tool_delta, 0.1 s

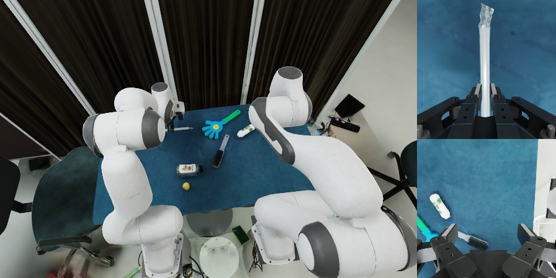R 236 845 528, 1 100 -1, 10 -1 -100, 85. L -220 1096 712, 1 100 0, 10 0 -100, 13. Camera 1155, -2 86 51, 100 2 0

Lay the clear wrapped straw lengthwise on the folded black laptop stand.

L461553445501499475500
